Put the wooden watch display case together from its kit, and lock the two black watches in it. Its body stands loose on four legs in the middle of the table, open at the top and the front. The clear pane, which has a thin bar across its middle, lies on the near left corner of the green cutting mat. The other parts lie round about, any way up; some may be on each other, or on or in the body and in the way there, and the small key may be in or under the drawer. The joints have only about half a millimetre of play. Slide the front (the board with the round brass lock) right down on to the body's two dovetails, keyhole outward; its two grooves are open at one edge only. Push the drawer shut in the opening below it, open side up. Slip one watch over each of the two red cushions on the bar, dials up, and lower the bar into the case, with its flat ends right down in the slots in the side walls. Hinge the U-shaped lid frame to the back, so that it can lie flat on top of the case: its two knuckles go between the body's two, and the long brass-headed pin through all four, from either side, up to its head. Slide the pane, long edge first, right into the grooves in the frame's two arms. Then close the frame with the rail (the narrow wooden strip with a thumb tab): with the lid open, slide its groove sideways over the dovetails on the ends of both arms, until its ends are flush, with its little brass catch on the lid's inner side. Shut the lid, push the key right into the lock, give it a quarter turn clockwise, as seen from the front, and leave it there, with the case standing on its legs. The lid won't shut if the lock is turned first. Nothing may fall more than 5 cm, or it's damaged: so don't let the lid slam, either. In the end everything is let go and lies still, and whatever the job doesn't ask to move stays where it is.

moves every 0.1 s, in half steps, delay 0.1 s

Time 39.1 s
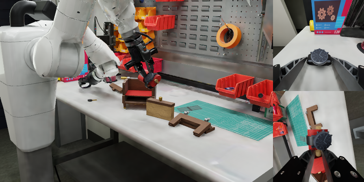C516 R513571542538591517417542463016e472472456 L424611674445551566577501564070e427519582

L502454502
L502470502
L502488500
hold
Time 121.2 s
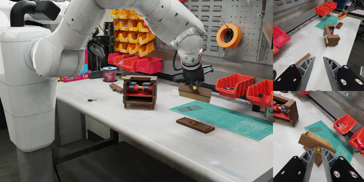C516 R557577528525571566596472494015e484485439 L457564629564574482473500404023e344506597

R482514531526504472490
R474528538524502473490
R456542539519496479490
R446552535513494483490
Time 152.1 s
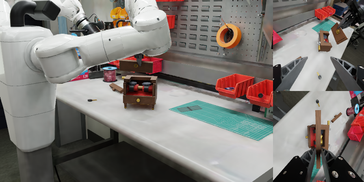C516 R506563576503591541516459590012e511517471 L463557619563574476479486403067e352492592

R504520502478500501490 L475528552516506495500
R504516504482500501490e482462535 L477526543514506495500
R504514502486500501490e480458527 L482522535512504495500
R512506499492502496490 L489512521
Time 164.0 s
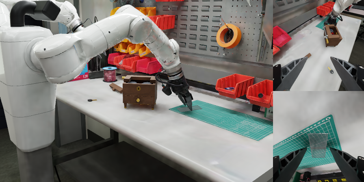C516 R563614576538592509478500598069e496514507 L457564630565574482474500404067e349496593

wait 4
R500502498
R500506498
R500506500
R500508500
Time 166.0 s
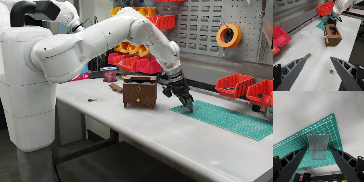C516 R563616576538592509478500597062e496515508 L457564630565574482474500404067e349496593

R498500500500500500460
R498500500500500500460
R500500500500500500460
R500500500500500500460
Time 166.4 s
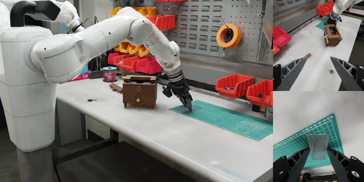C516 R563616576538592509478500597048e496515508 L457564630565574482474500404067e349496593

R500484500
R500466500
R502454502
R502452502
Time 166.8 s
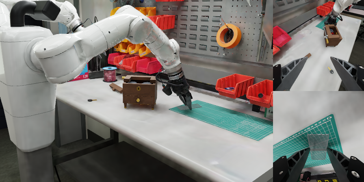C516 R563612576538592508477501597048e496514508 L457564630565574482474500404067e349496593

R502470502
R502488502
hold
hold
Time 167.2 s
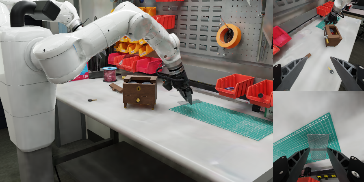C516 R563607576538592509477500597048e495509506 L457564630565574482474500404067e349496593

R486458501500504500490
R474418500
R470392508504506500490
R468394504502506500490
R460402502502508500490
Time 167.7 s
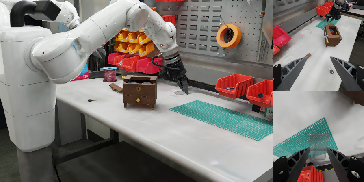C516 R558593576538592507482500598048e492503504 L457564630565574482474500404067e349496593

R450406505502508500490e483460481
R442428505502510500490e485466485
R436450508502510502490
R440464502500510502490
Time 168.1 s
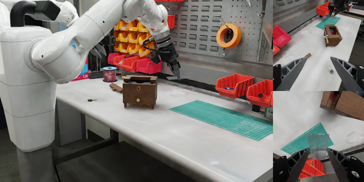C516 R548577576537593504489500599048e489495501 L457564630565574482474500404067e349496593

R438474504500510500490
R432484502500512500490
R430490502500512500490
R434496500500512500490
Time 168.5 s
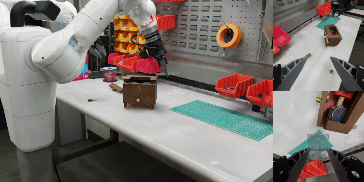C516 R533573576537593500499500600048e483490501 L457564630565574482474500404067e349496593

R430500500500512502490
R432502500500510502490
R434510502500510500490
R436518500500512500490
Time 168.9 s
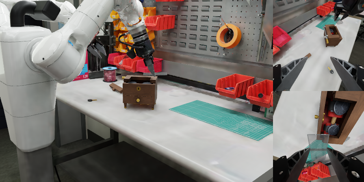C516 R521574576536593498507500600048e480487502 L457564630565574482474500404067e349496593

R440520500500510502490
R464510500
R474512502500504500490e477492511
R476518501e475494514
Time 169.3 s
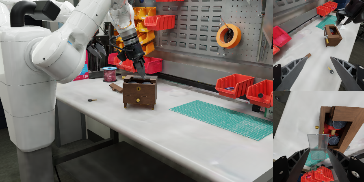C516 R510577576534594496514500599048e476486504 L457564630565574482474500404067e349496593

R482518499498504498490
R486514499
R486514499500504500490
R488512499
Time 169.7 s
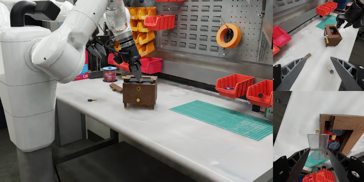C516 R507581576534594494516500599048e473486506 L457564630565574482474500404067e349496593

R486512501
R488510503
R488510501500502500490
R490510501
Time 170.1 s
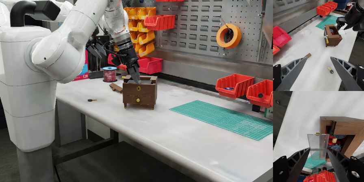C516 R504583575534594494518500598048e473486507 L457564630565574482474500404067e349496593

R494506502
R496502502e490496503
Re490496503
R504498500
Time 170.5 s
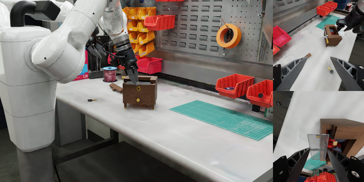C516 R503584576534594493518500598048e472486508 L457564630565574482474500404067e349496593

R504498500
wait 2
R502500504500508500490
R502502506500514502490
R500504506500510502490
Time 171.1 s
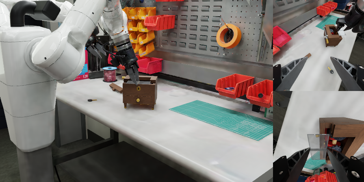C516 R503584576533594493521500598048e471486508 L457564630565574482474500404067e349496593

R500504504
R500502502
R500500502
R498500502500500502490
